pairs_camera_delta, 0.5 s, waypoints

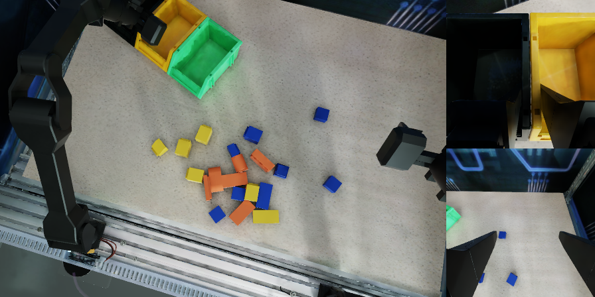R 344 -23 476, 16 -59 79, 97 23 -3, 86. L -202 -348 770, 33 -22 92, 77 63 -13, 17. Camera 750, 0 -20 -98

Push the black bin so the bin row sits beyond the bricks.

R: position x=+0 y=+0 z=+0 | L: position x=+28 y=+19 z=-3 rotation rx=+0.4 ry=+0.5 rz=-0.2 grip=-15
